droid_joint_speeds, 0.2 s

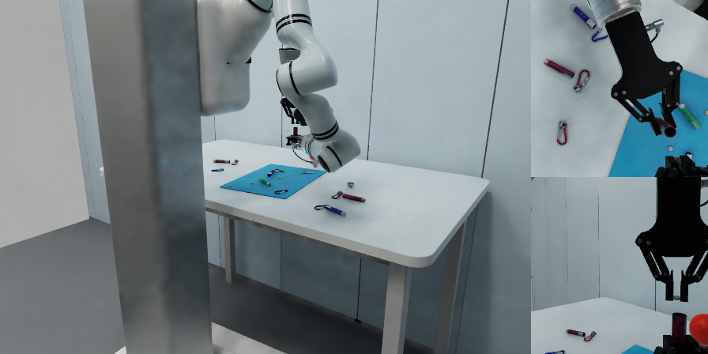R joints -16 111 -111 -52 -35 -70 30, 258 -104 158, 66 75 -7, 75 -66 -1, 12. L joints -99 -116 117 49 113 94 -99, 288 -83 205, 0 0 -100, -47 88 0, 8. Camera -765 -737 390, 78 57 -28, 59 -81 -1

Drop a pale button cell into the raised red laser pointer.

[0.00, 0.00, 0.00, 0.00, 0.00, 0.00, 0.00, 1.00, -0.05, -0.07, 0.01, 0.03, 0.00, 0.00, -0.11, 1.00]
